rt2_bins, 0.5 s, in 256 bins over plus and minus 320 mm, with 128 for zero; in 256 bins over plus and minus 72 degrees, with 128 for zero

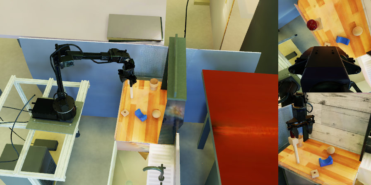R 275 140 286, 2 2 -100, 89 -45 0, 44. Camera 432 -733 1310, -7 62 -78, 99 12 0

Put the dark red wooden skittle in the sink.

0 128 134 129 128 127 131 59
